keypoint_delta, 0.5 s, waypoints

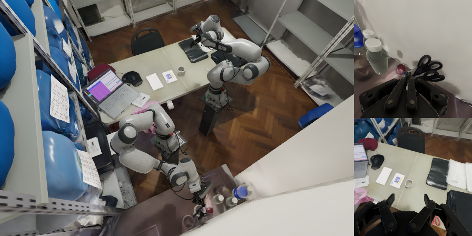R 151 1051 1328, -33 88 33, 71 1 70, 89. L 172 1302 71, 35 66 -67, -63 -36 -69, 6. Camera 1440, 0 87 49, 100 0 0

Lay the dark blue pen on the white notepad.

L530375527502503505495499498
